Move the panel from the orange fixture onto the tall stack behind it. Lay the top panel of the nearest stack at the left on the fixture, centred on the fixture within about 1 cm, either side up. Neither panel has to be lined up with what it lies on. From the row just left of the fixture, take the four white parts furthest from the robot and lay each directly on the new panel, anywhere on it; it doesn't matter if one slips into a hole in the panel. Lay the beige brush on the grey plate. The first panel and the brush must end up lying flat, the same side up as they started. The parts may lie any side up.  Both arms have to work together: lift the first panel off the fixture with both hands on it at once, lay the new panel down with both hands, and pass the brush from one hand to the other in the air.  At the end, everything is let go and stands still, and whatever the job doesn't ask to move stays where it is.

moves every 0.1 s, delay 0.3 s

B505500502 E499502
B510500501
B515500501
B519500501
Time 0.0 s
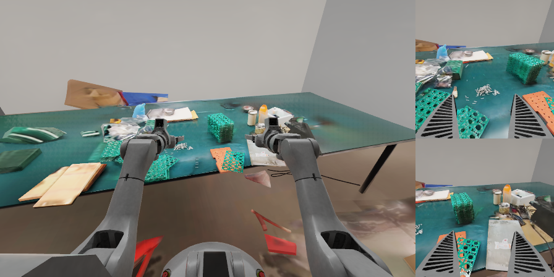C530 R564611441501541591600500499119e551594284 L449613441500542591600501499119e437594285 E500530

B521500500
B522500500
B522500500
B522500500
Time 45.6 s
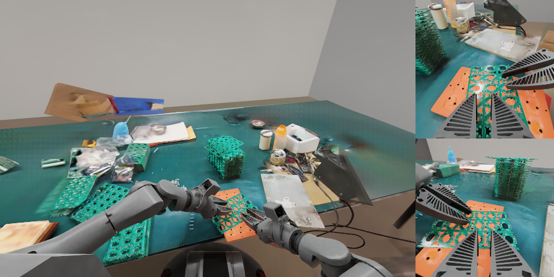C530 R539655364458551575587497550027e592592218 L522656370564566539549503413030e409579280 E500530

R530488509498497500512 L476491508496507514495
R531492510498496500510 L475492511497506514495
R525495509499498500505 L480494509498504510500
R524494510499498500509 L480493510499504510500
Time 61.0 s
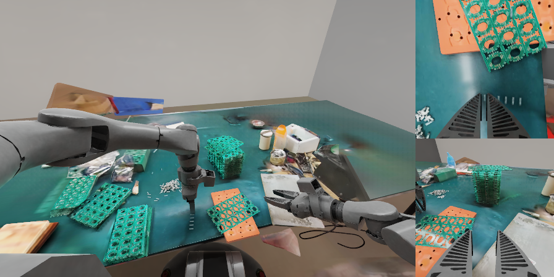C530 R567643375451553569582500557052e606587231 L483662369500600501512501401010e434530325 E500530

hold
hold
hold
hold
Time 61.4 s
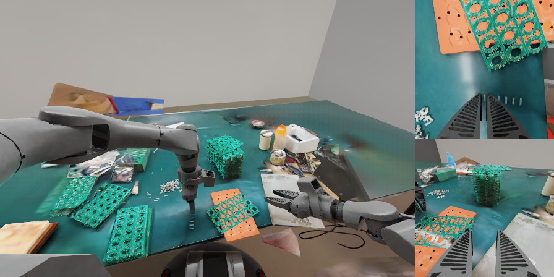C530 R567643375451553569582500557052e606587231 L483662369500600501512501401010e434529325 E500530

hold
hold
L501501499
L501501499499500499490
L501501499499500499490
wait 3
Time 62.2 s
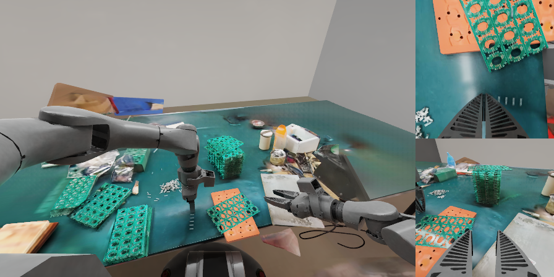C530 R567643375451553569582500557052e606587231 L483662369501600500512500401002e434529325 E500530

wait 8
L501490499
L501479499
L515475500
L530477501501500499498
L545487500500501498498
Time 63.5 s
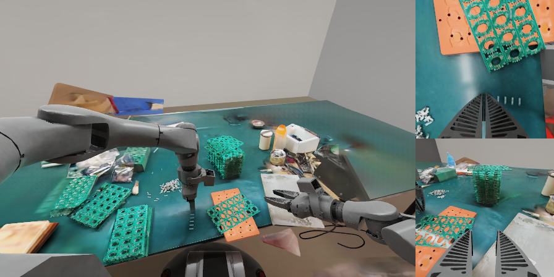C530 R567643375451553569582500557052e606587231 L484660369501600500512500401002e435528325 E500530

L549496501500500497498
L554501499
L553504496500500498498
L552505496500501497498
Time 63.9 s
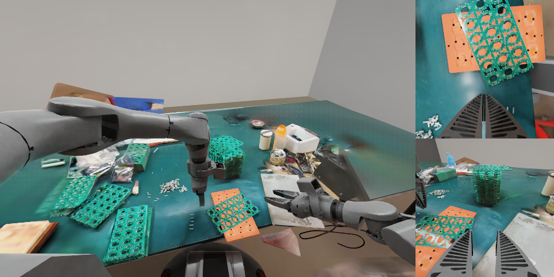C530 R567643375451553569582500557052e606587231 L496653371503600501512501401002e441526326 E500530

L547507497e541503496
L529511498e530503496
L514514498
L503510499
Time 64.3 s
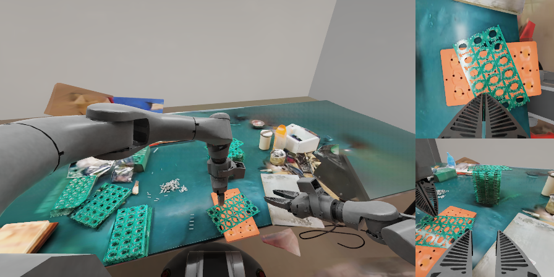C530 R567643375451553569582500557052e606587231 L516654371506600501512500401002e455528327 E500530

L501505498
hold
hold
hold
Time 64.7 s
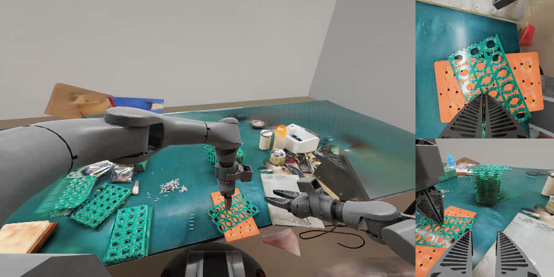C530 R567643375451553569582500557052e606587231 L522657370507600501511500401002e463530325 E500530

L500501499500500499514
L500500500500500499510
L501498499500500500507
L502497499
L494490498
L485482498
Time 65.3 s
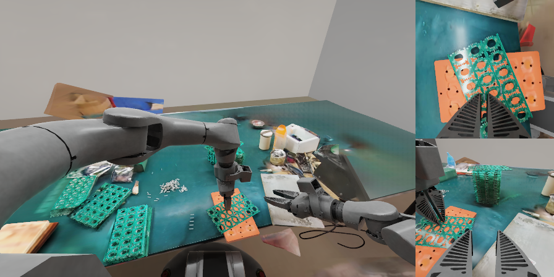C530 R567643375451553569582500557052e606587231 L521658371507600501511501401012e462530326 E500530

L464486498500500502500
L448494496500500503500e459485503
L440499495499499503500e456485501
L442497498500499503500
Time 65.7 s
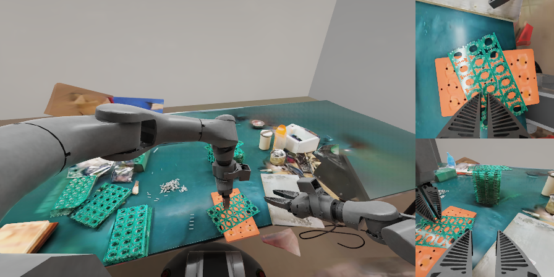C530 R567643375451553569582500557052e606587231 L518654369507600501510500401012e456528326 E500530

L446500497
L448503495500500502500
L465512498
L484519501
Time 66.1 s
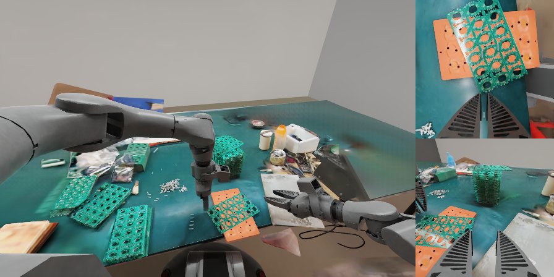C530 R567643375451553569582500557052e606587231 L495654366502600500511500401012e441524326 E500530

L495514499
L497506499
hold
hold
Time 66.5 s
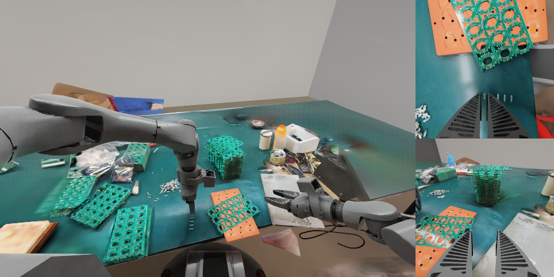C530 R567643375451553569582500557052e606587231 L484659365501600500510500401012e433524325 E500530

hold
L499503501500502501500
L499505501500503501500
L501503500
L501502500
L501502500
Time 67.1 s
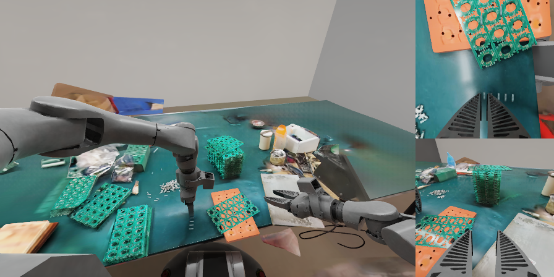C530 R567643375451553569582500557052e606587231 L483661365500600500509500400012e433525325 E500530

L501502500
hold
hold
hold
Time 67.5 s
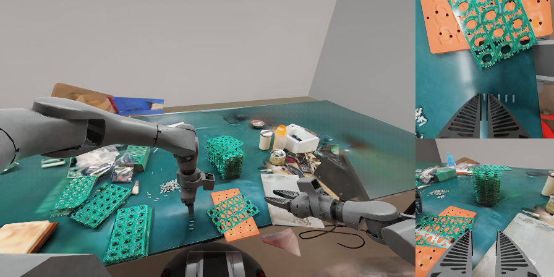C530 R567643375451553569582500558052e606587231 L483662366500600500508500400012e434526325 E500530

hold
L500501499
hold
L500501500500500500488
L500501500500500500488
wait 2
